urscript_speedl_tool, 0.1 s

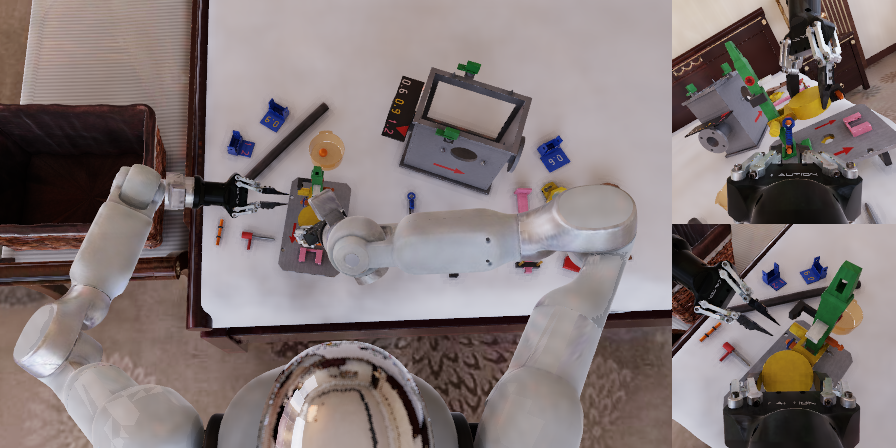R -33 1153 379, -27 86 43, 84 0 54, 64. L -96 1170 432, 96 29 3, -11 45 -89, 18. Camera 1278, 1 95 31, 100 -1 0

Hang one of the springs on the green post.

speedl(in_tool([0.000, 0.000, 0.000, 0.00, 0.00, 0.00]), a=5) # right
rq_move(184) # right
speedl(in_tool([0.000, 0.000, 0.000, 0.00, 0.00, 0.00]), a=5) # left
rq_move(209) # left
